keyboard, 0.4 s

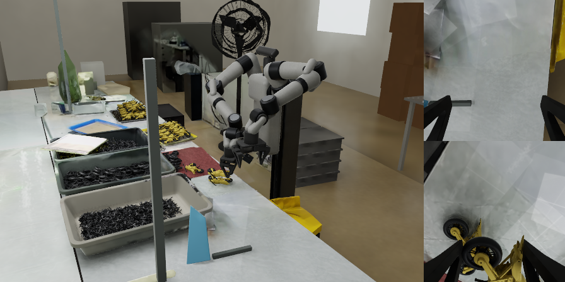R 84 750 1611, 0 100 2, -37 2 -93, 58. L 151 586 1346, 0 100 2, 94 -1 33, 89. Camera 829, 0 34 94, 100 0 0

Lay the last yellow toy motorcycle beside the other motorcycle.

R> d21 s44 q1 x7
